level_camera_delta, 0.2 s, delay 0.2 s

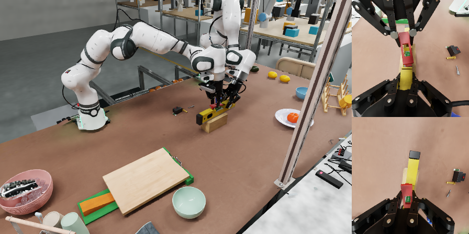R 222 694 1187, 5 100 5, -75 0 67, 32. L 296 739 1254, -43 83 -36, -62 2 79, 33. Camera 857, -1 55 84, 100 1 0

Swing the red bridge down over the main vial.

R511506507501499498469 L500500500500500500467
